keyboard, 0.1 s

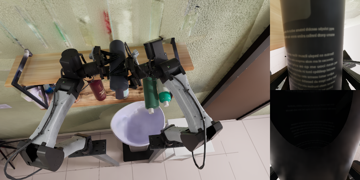R -81 481 337, -95 27 -13, 28 96 -3, 71. L -84 481 424, 93 6 37, 6 -100 2, 72. Camera 884, -2 86 51, 100 2 0

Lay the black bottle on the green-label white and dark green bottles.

R> x40 L> w1 x40
